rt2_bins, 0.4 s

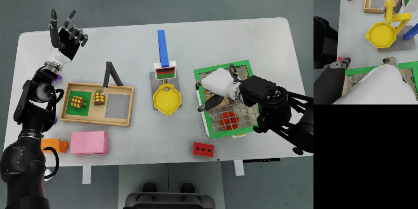R 398 -115 133, -14 40 -91, 99 6 -13, 62, tips 42 84 228, 51 165 223, 11 109 168, -6 123 161, -22 138 155. L 639 285 235, 62 -51 60, 63 -14 -77, 94, tips -70 60 227, -75 178 213, -16 105 170, 1 120 164, 17 134 159. Camera 160 -10 869, 29 5 -96, 1 -100 -5

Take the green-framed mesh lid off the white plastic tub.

0 141 57 132 33 104 160 78 128 128 128 128 128 128 128 128 128 128 128 128 128 128 128 128 128 128 128 128 128 0 128 128 128 128 128 128 128 128 128 128 128 128 128 128 128
